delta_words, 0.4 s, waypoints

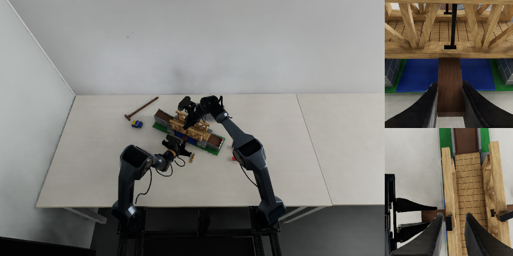R -31 907 603, -45 88 18, 53 10 84, 22. L -61 1028 554, 39 48 79, 89 1 -45, 23. Camera 1070, -1 85 53, 100 1 0

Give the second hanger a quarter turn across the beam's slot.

R left 2 down 12 near 8 ccw 5 tipleft 1 open 1 L down 1 tipaway 0 close 23
